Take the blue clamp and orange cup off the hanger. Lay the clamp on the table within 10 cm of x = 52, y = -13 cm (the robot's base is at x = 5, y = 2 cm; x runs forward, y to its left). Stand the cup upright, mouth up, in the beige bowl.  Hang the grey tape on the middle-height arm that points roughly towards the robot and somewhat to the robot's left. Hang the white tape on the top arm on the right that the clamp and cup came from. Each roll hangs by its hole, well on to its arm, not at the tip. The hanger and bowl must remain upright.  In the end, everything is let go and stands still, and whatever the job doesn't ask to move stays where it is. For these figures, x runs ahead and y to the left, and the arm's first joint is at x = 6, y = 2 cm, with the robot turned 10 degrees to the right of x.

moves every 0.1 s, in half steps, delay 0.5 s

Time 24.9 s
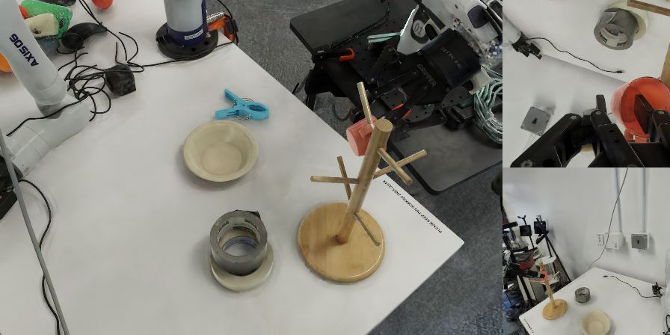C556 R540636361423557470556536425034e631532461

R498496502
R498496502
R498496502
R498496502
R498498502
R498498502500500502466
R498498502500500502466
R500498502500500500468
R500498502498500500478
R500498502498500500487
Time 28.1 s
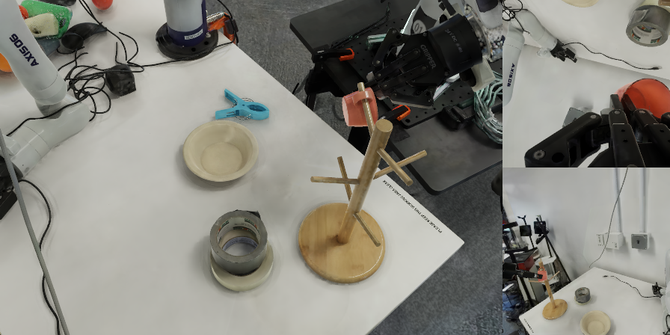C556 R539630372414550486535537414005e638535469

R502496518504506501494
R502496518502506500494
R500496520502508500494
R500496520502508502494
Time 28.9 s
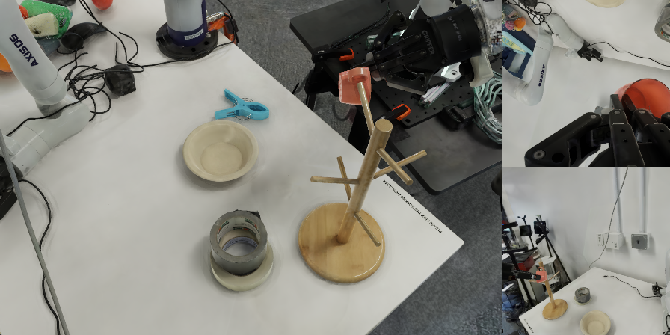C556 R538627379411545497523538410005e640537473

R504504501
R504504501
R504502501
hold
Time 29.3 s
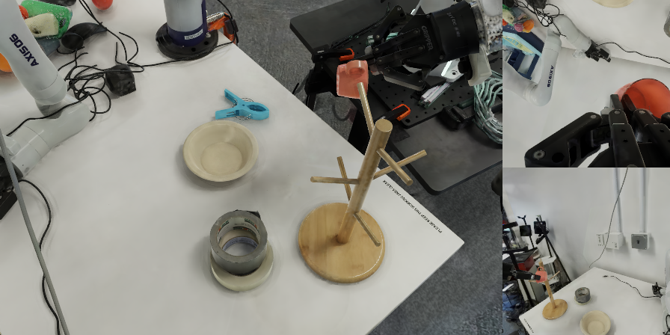C556 R538626381410544499520538410005e640537473

hold
hold
hold
hold
R484516510500506490494
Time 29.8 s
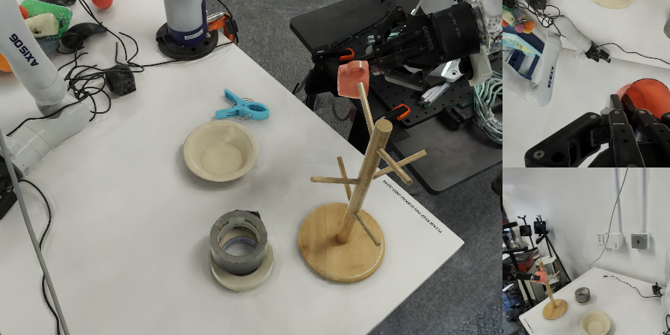C556 R538627381410544499520538410005e640537474

R470534521496510482494
R453556530494516473494
R443574532493520465494
R446576525495520464494
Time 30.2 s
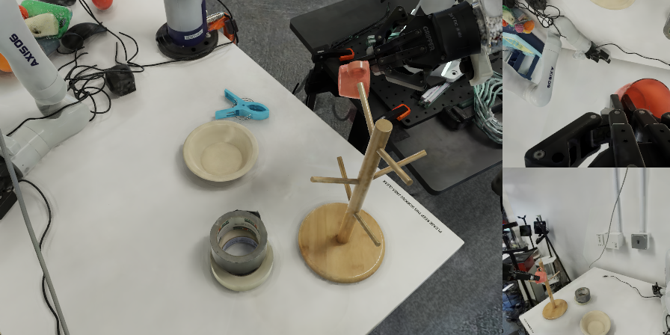C556 R538627381410544499520539410005e640537474

R446582523494520460494
R445582520492520461494
R448574513490518463494
R441576512490520461494
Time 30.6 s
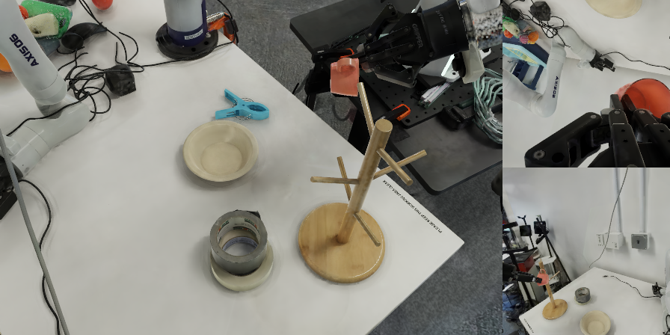C556 R534631386414551505516536408005e638536472

R439580511490522459494
R442572508490520463494
R438576507488520462494
R434580506486522460494
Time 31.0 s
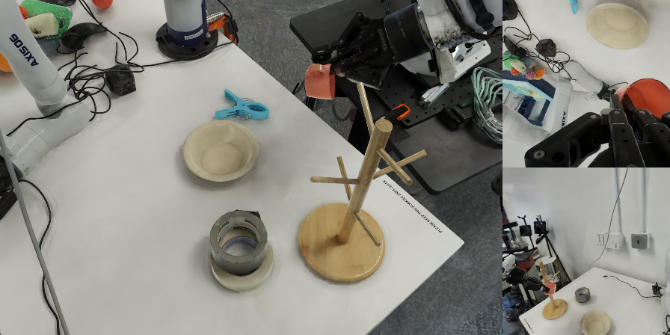C556 R527641393424564512512531406005e630532465

R439572502487520466494
R433574502486522464494
R429578500484524462494
R436566497487520468494
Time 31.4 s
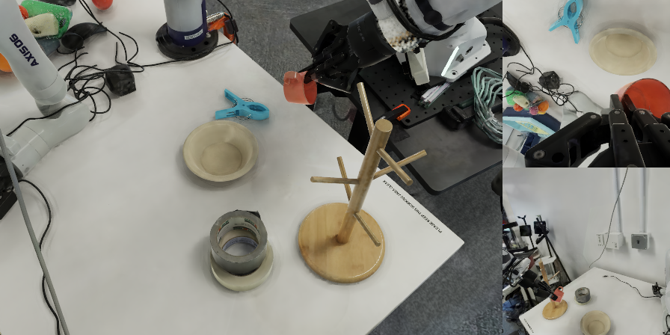C556 R521648397436575516507527404005e621529459

R427568493485522466494
R422572490481526465494
R418574486476528462494
R412578488473530461494
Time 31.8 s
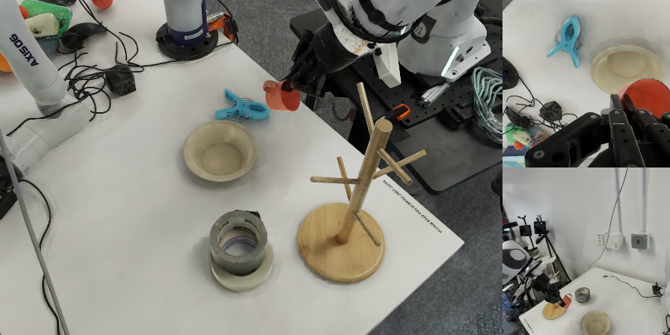C556 R513658400453587518499520402005e606528453

R414578489472530461494
R418576490468530464494
R425572493466530466494
R432568496465528468494
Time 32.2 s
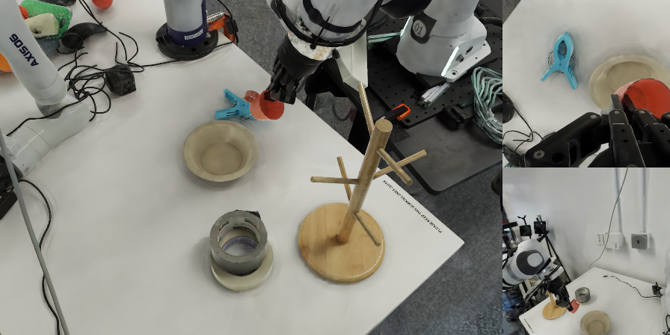C556 R506665400472595516490514401005e592529449

R440564496465528468494
R447562499463528469494
R453560501463528467494
R456558503463528467494
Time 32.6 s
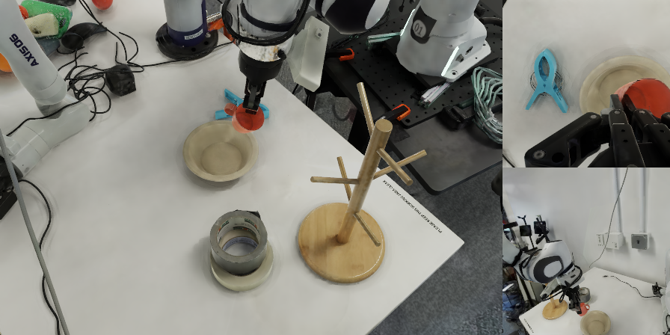C556 R499673399491599505479503402005e579532446

R460566502470522474494
R464570501478518480494
R471572500483514485494
R479558498489512488494
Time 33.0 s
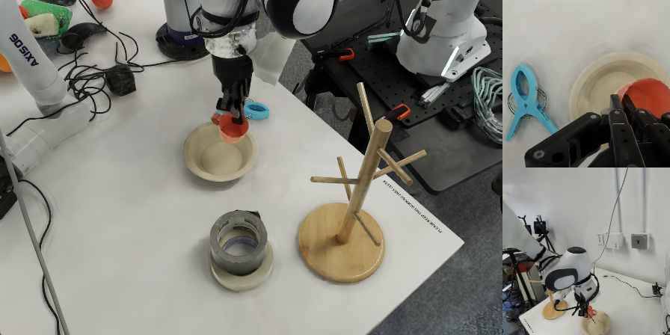C556 R493680399506599487465490407005e567537446

R480550500492508491494e451538502
R480542502495508495494
R481538506497506496494
R482538510
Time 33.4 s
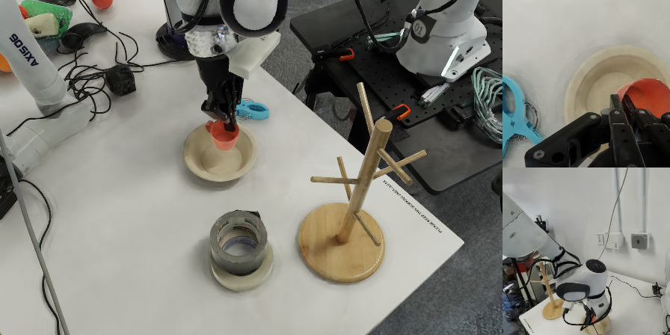C556 R490688399517594471455481413005e556543449

R482538510
R480540512502506500494
R480540512502506500494
R478538513502506502494
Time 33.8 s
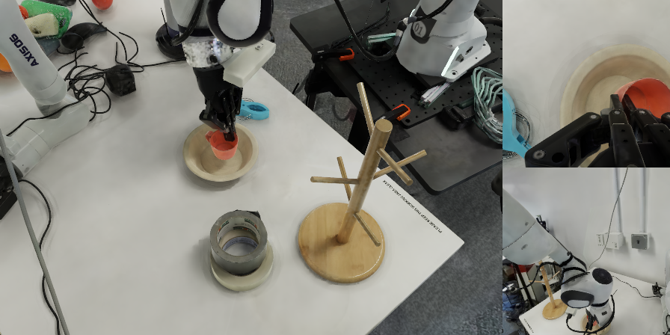C556 R490693398519592467453479414005e551547450

R478532513502506502494
R478528513502506502494
R478524513502506502494
R479522515502508502494
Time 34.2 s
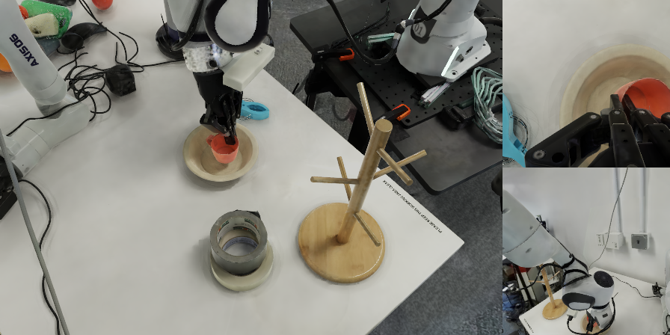C556 R490696397520592467453479414005e550548449

R479522515502508502494
R480522514502508502494
R484520511502506500494
R489516506
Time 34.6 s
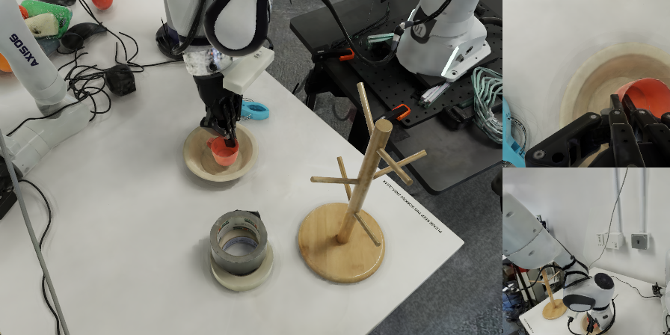C556 R490697397520592467453479414005e549549449

R494508501
hold
hold
R502496498
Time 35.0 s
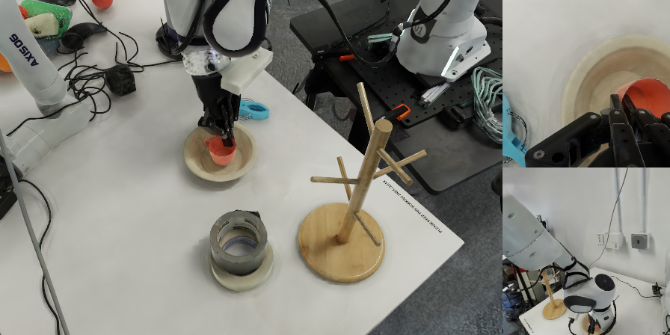C556 R488699399519592467452479415005e548550449

hold
hold
R502498502
R501498504
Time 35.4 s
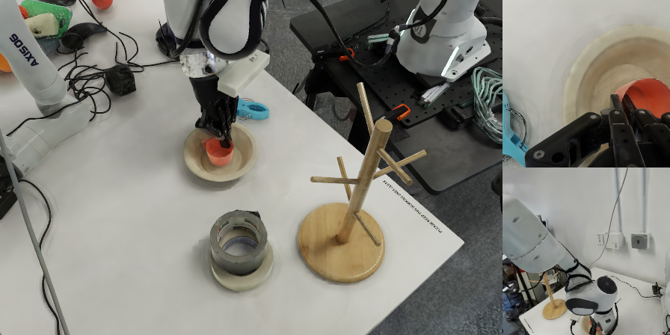C556 R487700399519592467451479415005e546552449

R501498504
R501498504
R501498504
R503498504500500500520
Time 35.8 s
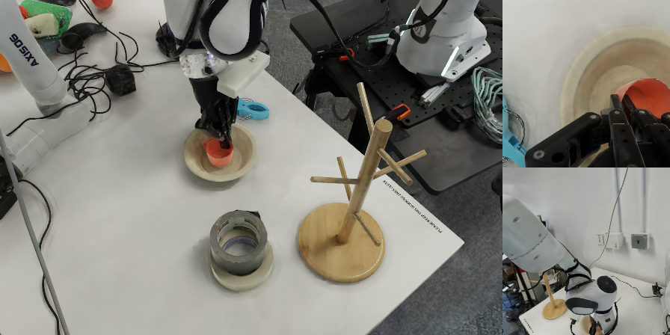C556 R487700399519592467450480416005e546552449

R503498504500500500520
R503498504500500500520
R502498502500500500511
R502498502
R502498502
R502498502
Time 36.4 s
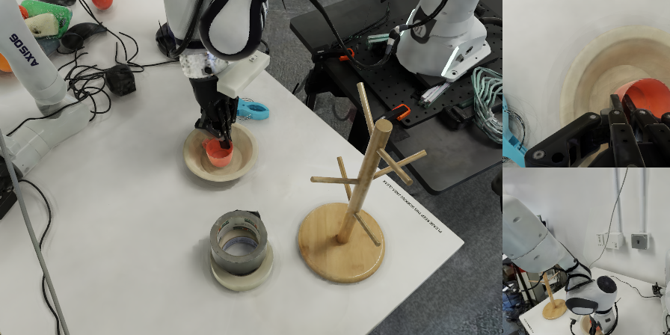C556 R487700399519592467450480416010e546552449

R502498502
R502498502
hold
hold
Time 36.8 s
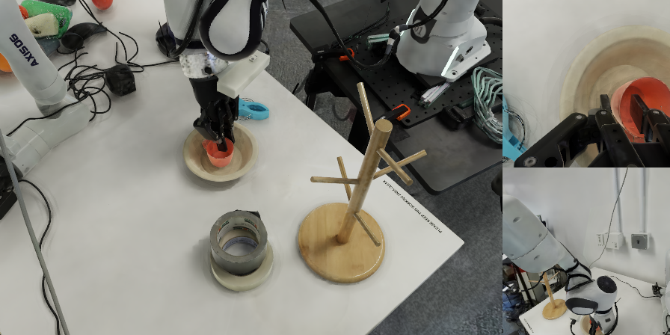C556 R487700399519592467450480416026e546551449

hold
R502472502
R502448502
R508414480502502498500
R518388459501506496500
R526396437503510493500
R532414426504512491500
R535438421506512491500
R536462417506514489526
R535478413505516487526
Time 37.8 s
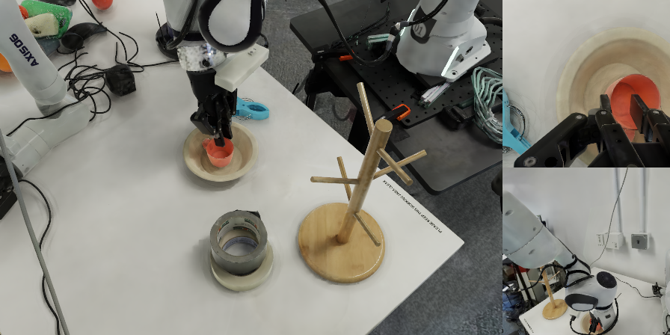C556 R486692397518592466449479417026e551548449

R531488412505518487524
R526494409505520485528
R521500404505522485519
R516504401503522485511
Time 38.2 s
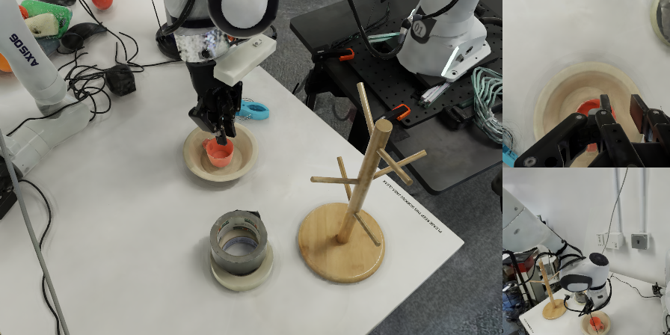C556 R489680385518593467443482420028e558542446

R513514403503522485500
R508522411503520485500
R504528422503518487500
R498528433502514489500
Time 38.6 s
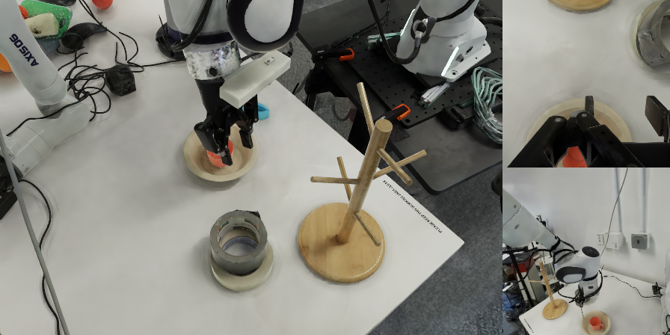C556 R495678373520593468434488426064e560542442

R493526448500510492500
R491524455501508494500
R490522459501508494500
R490520461501508494500
